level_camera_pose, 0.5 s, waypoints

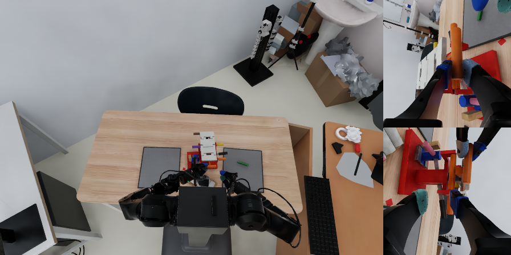R 132 1111 320, -70 24 67, -9 -96 25, 24. L 52 1083 360, 78 36 52, 0 82 -57, 12. Camera 1246, -2 88 47, 100 2 0
R533778330430524567491404525024 L513771340578536552500582443012

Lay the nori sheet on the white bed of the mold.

R533778330430524567491404525026 L513774340577531555500588452025
